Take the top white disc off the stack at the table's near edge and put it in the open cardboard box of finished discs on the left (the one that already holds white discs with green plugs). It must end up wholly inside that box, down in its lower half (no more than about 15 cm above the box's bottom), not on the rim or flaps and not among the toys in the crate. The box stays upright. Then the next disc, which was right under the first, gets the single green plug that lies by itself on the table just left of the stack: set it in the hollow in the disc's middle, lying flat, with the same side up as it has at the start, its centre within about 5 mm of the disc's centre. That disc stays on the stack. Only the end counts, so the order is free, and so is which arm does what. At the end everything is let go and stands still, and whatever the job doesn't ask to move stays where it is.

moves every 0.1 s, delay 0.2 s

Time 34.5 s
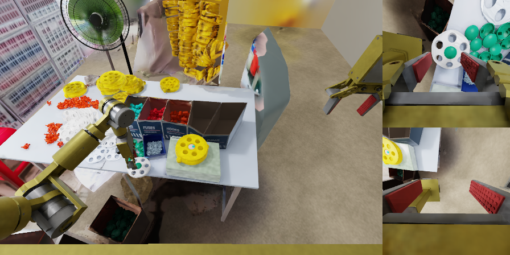C549 R606590341498600499600502495085e638562311 L435690360501600500481501598056e400619295 E500548

hold
hold
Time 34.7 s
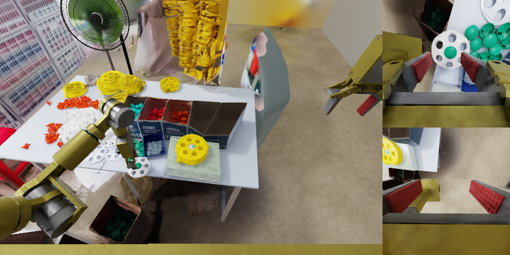C549 R606590341498600499600502495085e638562311 L435690360501600500481501598056e400619295 E500548

hold
hold
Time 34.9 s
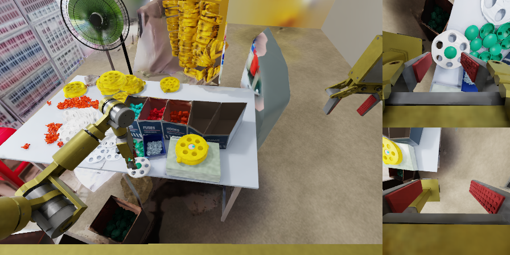C549 R606590341498600499600502495085e638562311 L435690360501600500481501598056e400619295 E500548

hold
hold
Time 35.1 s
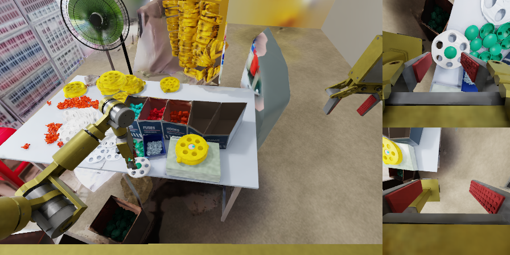C549 R606590341498600499600502495085e638562311 L435690360501600500481501598056e400619295 E500548

hold
hold
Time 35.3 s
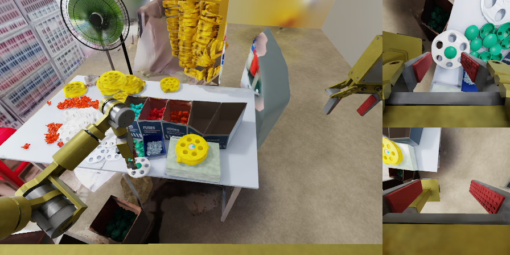C549 R606590341498600499600502495085e638562311 L435690360501600500481501598056e400619295 E500548

done
